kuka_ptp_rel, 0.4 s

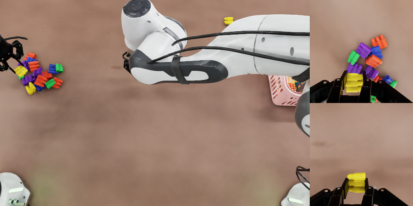R joints 42 44 14 -82 -11 124 60, 433 53 95, 0 0 -100, 0 -100 0, 36. L joints 1 5 1 -145 0 150 -49, 461 553 90, 1 0 -100, 77 -63 1, 36. Camera -2 0 892, 38 1 -93, 3 -100 0

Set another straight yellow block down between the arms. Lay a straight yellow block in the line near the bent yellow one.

R: PTP_REL {A1 -0.03, A2 0.03, A3 0.09, A4 0.04, A5 -0.07, A6 -0.06, A7 0.03}
R: GRIP(0.1)
L: PTP_REL {A1 -0.01, A2 -0.02, A3 -0.01, A4 0.02, A5 0.00, A6 -0.08, A7 -0.02}
L: GRIP(0.0)
